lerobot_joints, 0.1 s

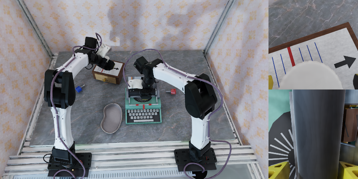R joints 33 113 90 -58 -3 -56, 335 -70 96, 10 13 -99, 100 0 10, 50. L joints -8 125 104 -31 17 20, 543 148 128, 52 -39 -76, -60 -80 1, 83. Camera -161 14 866, 56 -3 -83, -4 -100 1
{"right_j1.pos": 33.5, "right_j2.pos": 112.6, "right_j3.pos": 90.2, "right_j4.pos": -58.4, "right_j5.pos": -2.7, "right_j6.pos": -56.3, "right_grip.pos": 53, "left_j1.pos": -8.2, "left_j2.pos": 124.5, "left_j3.pos": 103.6, "left_j4.pos": -30.9, "left_j5.pos": 16.6, "left_j6.pos": 19.8, "left_grip.pos": 89}

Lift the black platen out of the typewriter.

{"right_j1.pos": 34.4, "right_j2.pos": 112.6, "right_j3.pos": 89.9, "right_j4.pos": -57.3, "right_j5.pos": 0.1, "right_j6.pos": -56.3, "right_grip.pos": 53, "left_j1.pos": -8.4, "left_j2.pos": 124.4, "left_j3.pos": 103.4, "left_j4.pos": -30.5, "left_j5.pos": 15.8, "left_j6.pos": 19.0, "left_grip.pos": 90}
